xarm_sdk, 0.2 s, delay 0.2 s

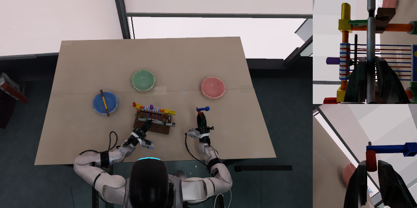R 344 -233 114, 94 11 32, -21 -54 82, 14. L 298 13 154, 74 -67 -1, -2 -1 -100, 12. Camera -1 -8 1077, 39 -1 -92, -1 -100 0
right.set_servo_cartesian([344.2, -233.4, 114.2, 68.8, -29.0, 107.3])
right.set_gripper_position(143)
left.set_servo_cartesian([297.8, 13.1, 154.0, -90.4, -0.9, -131.9])
left.set_gripper_position(122)

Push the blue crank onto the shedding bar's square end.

right.set_servo_cartesian([308.1, -208.0, 118.5, 68.9, -15.9, 120.4])
right.set_gripper_position(5)
left.set_servo_cartesian([297.8, 13.3, 154.0, -90.4, -0.8, -131.9])
left.set_gripper_position(0)
